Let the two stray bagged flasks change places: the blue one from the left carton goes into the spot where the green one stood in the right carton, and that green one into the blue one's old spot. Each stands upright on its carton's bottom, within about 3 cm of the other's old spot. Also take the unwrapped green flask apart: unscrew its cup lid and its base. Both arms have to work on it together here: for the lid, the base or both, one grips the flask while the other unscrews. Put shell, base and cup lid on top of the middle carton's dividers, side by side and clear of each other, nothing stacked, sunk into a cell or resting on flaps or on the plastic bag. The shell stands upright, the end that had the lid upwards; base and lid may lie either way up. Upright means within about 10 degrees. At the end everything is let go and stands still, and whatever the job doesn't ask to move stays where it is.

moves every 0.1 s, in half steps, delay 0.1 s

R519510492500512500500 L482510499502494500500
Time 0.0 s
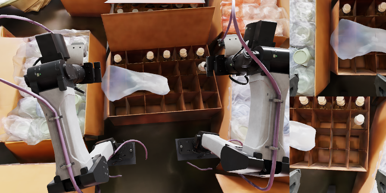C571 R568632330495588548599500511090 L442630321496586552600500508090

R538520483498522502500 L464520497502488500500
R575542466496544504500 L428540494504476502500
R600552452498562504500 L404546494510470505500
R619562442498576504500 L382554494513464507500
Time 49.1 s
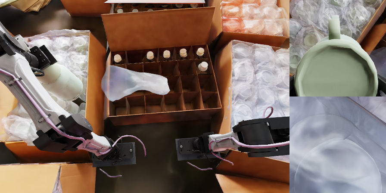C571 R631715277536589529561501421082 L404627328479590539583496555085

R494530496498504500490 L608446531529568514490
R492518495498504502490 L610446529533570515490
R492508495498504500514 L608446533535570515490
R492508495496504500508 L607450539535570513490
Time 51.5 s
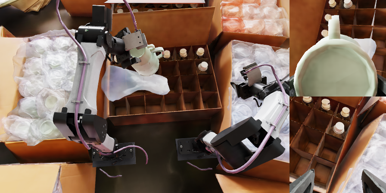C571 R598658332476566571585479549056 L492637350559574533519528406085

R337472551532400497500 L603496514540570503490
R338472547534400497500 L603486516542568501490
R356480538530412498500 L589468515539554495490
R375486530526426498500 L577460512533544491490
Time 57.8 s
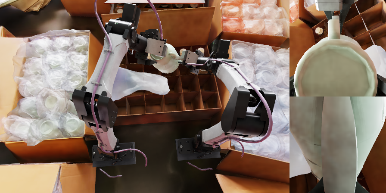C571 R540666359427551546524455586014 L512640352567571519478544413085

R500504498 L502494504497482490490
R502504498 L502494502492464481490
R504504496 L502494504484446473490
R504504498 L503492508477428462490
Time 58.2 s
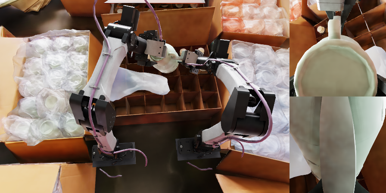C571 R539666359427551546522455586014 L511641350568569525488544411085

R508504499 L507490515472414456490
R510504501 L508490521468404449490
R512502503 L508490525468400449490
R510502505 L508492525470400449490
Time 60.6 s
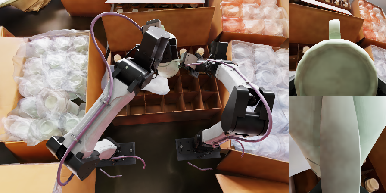C571 R542672357431558544527464589014 L513619344530551581592462490085

R491460515522488506490 L471570512484482525490
R491460515522488506490 L473570512484482525490
R491460515522490506490 L473570512484482525490
R491460515519490508490 L473570512484482525490
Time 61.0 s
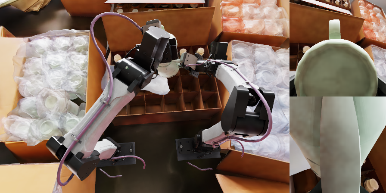C571 R542672357431558544526463589014 L513619344530551581592462490085

R491460515519490508490 L471570512484482525490
R491462515519490508490 L471570512484482525490
R491460515519490508490 L473566512484484523490
R491460515519490508490 L475564512486484523490
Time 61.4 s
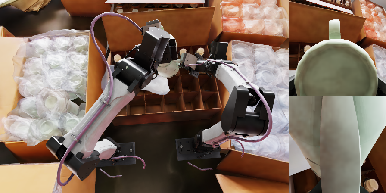C571 R542672357431558544526463589014 L512619344529552580592463491085

R491460515519490508490 L477564512486484523490
R491462515519490508490 L477562514486484521490
R491460515519490508490 L477562514486484521490
R491462515517492507490 L477562514486484521490
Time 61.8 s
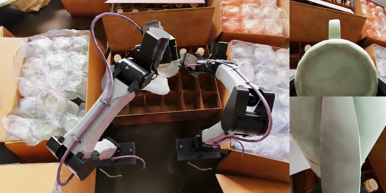C571 R542672357431558544525462589014 L512619344528552580592463491085

R491462515517492507490 L477562514486486521490
R491462515517492507490 L477562514486486521490
R491462513517492507490 L477562514486486521490
R491462513517492507490 L477562514486486521490
R491462513515492507490 L477562514486486521490
R491464513515492507490 L479554510488486519490
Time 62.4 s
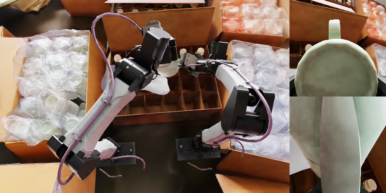C571 R542672357431558544525462589014 L512624345525556579594466494085

R491464513515492507490 L479536506493488515490
R491464513515492509490 L484518503497492510490
R491464513515492507490 L486510501500494506490
R491462513515492507490 L488508501500494504490
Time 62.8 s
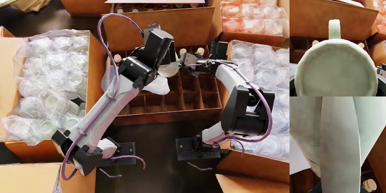C571 R542672357431558544525462589014 L511626345521559578595469497085

R491462513515492507490 L490508501500494504490
R499454518511500515490 L475524492493496509490
R508446523504508520490 L459542483485500515490
R524432530493522532490 L437568467474504524490
R535416539484532543490 L418586453465506531490
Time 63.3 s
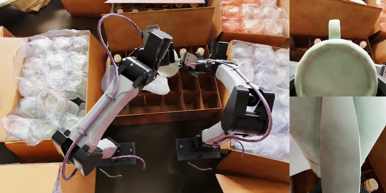C571 R543671358432557546534469589014 L506632344517566574597475500085

R547402544480540551490 L415590441461512533490
R549398542475544554490 L421588433459516533490
R547398536471544558490 L443588435462522529490
R548398532471544560490 L463588437466526527490
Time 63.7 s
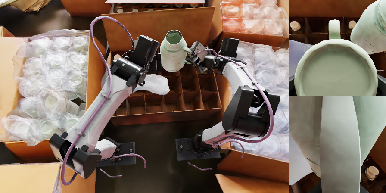C571 R552664363434552554558489581014 L496643338510579561599488499085

R550394528471542562490 L495586441470532524490
R552392524473542562490 L516580447476534522490
R553390520475540564490 L558578455483542517490
R553388518475538564490 L592584457487550515490
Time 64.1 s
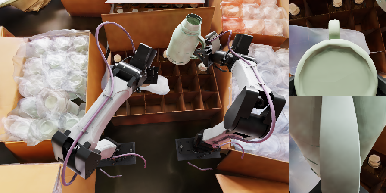C571 R561656367437547562576523561014 L497654330510587549599497485085

R553386514477538564490 L625590466491556509490
R555380513479536562490 L642588476496556506490
R556380507481534563490 L654582483500558502490
R556380505481534563490 L660578485502558500490
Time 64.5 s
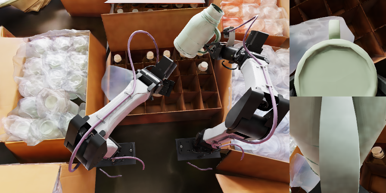C571 R572647369441541570575559529014 L522671324520590538588501453085

R554378500483532563490 L661572489504558498490
R554378496485532563490 L665560493506558495490
R555376492485530563490 L662546505507552491490
R555374488487530563490 L655540513507546491490
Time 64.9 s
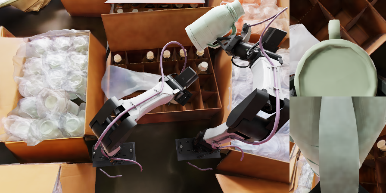C571 R581640369444536575558581504013 L543683322528591531574501432085

R551372486489528559490 L647540524505538492490
R548374482491526557490 L640544532504534494490
R536384483498520546490 L629542543502524496490
R525392484503514534490 L618542550502518498490
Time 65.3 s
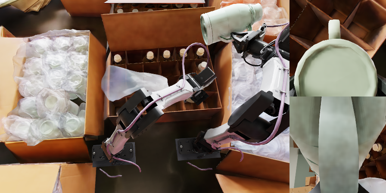C571 R591632368449531580527594481013 L566690328536589528562500421085

R509406487513504517490 L606542555500510502490
R499410490520498502490 L592544552498508506490
R495418490523496494490 L561556533495506508490
R495420490525494488490 L531568513493504511490
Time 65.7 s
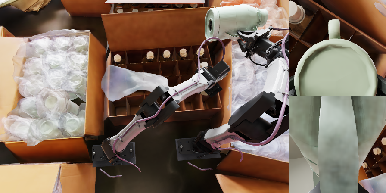C571 R592630367449530581513596473013 L586695341540586531559501420085

R495420490527494486490 L501576492491504513490
R495420492527494484490 L495574488493504509490
R497422492527494484490 L493564487495504508490
R497422492528494482490 L497560490496504504490
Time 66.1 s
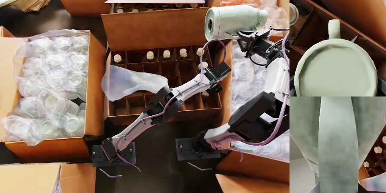C571 R592630367449529581512595473014 L586703340537588528559501420085

R497422492528494482490 L501558490
R497422492530494482490 L499564490
R497422492530494482490 L497558490498504504490
R497424492530494482490 L497548490498504506490
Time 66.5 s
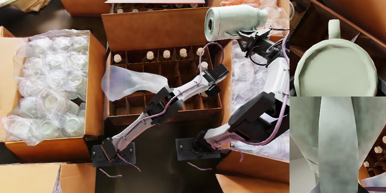C571 R592629367449530581512595473013 L586707340538588528559500419085

R497424492530494482490 L497536490498504504514
R497424492530494482490 L499530492498504504505
R497424492530494482490 L499526492498504504505
R497424492530494482490 L497528490498504506500
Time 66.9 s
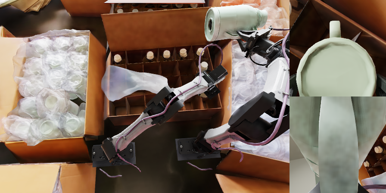C571 R592629367449530581512595473013 L586708340538588528559500419089

R497422492530494482490 L495528490498504506500
R497428494528494482490 L495528490496504506500
R500440496523496484490 L495528490496502506500
R502460500517496487490 L497528490496502506500
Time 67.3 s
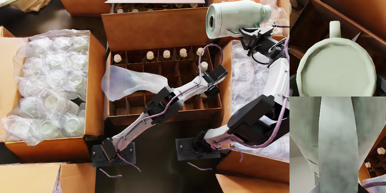C571 R591623366449526582515597479013 L586708340538588528559501419089

R504474500513498489490 L484510481496502506500
R506476502513498489490 L472490474496502506500
R506478502513500489490 L449452462500504502500
R506478502513500489490 L439394459504506496500
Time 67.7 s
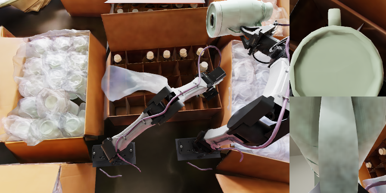C571 R591622366448525582515597480013 L581713337533591525559501419089

R506478502513500489490 L457342490524518478494
R506478502511500491490 L478320528539528459494
R506480500511500491490 L487340557552540450500
R504480500511500491490 L483370579558546449500
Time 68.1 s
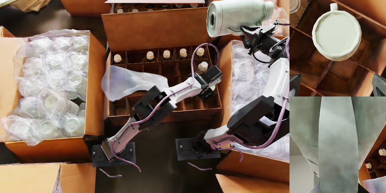C571 R592622366449525582516597481013 L574690335547583531551504414084

R504482500511498491490 L485386587564552449500
R502482500509498491490 L491380582570556450500
R502484500509498493490 L492362574578560450500
R502484500509500493490 L492346570584560449500
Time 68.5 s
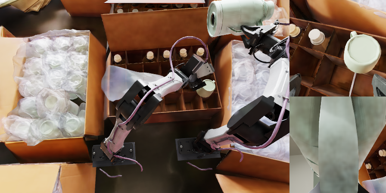C571 R592622366449524582517597482013 L567679351572558538532521408084

R502484500509500493490 L483344563590558453500
R502484500509500493490 L475350554594556460500
R502484500506500495490 L466364543593550467500
R502486500506500495490 L463376537595548472500
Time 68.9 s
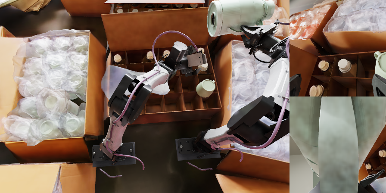C571 R592622366449524582517597482013 L562661364588527538519552417084

R502486500506500495490 L457390535594542478500
R502486500506500495490 L453402536596540482500
R502486500506500495490 L448414542597536486500
R502486500506500495490 L444424542599532488500
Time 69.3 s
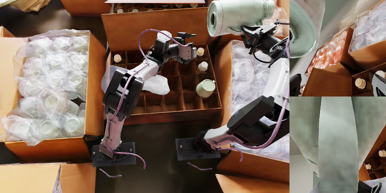C571 R592621366449524582517597483013 L553646373595503530515582445084

R502486500506500495490 L441430539599530488500
R502486500506500495490 L439432537599530490500
R500490500504500496490 L454442528587526493500
R500492500 L466452519573522494500
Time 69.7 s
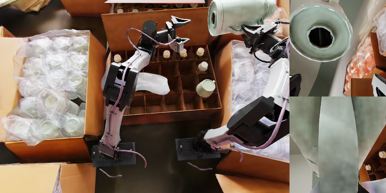C571 R592620366449523583519597485013 L544634382598486516516598486084

R500496500 L505468508552518496500
L536480505536514499500
L552496504516508501500
L564508501504506502500
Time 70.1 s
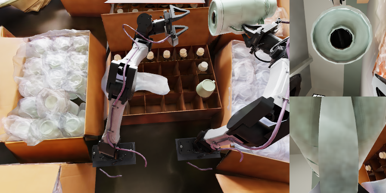C571 R592620366449523583519597485013 L547626383598480506519598508084

L550520502494504503500
L529530510490500505500
L509534517488496505500
L500532522490496503500
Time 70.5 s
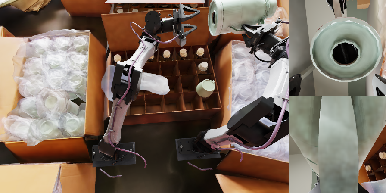C571 R592620366449523583519597485013 L553626381598481502519598509084

L498530520490496503500
L498528520490496503500
L498526520490496503500
L499526518490496503500
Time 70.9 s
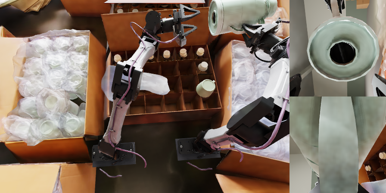C571 R592620366449523583519597485013 L553626381598481502518598508084

L499526518492496501500
L499526518492496501500
L497524518492496501500
L497524518492496501500
L497524518492496501500
L497524518492496501500
L497524518492496501500
